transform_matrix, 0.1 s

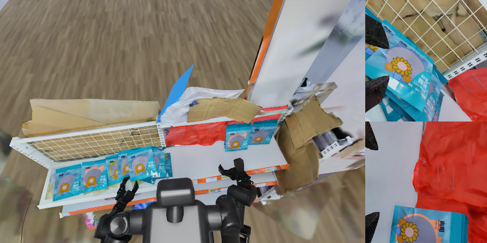R 372 -335 154, 78 21 -59, 25 -97 -2, 95. L 289 287 144, 88 -17 -44, -41 -75 -52, 48. Camera -111 -39 1375, 56 -1 -83, -5 -100 -2
right matrix: 0.576 0.246 0.780 0.372 0.132 -0.969 0.208 -0.335 0.807 -0.016 -0.591 0.154; gripper: 0.095
left matrix: 0.242 -0.409 0.880 0.289 -0.639 -0.750 -0.173 0.287 0.730 -0.520 -0.443 0.144; gripper: 0.048

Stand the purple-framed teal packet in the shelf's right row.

left matrix: 0.160 -0.472 0.867 0.293 -0.787 -0.591 -0.177 0.259 0.596 -0.654 -0.466 0.131; gripper: 0.047
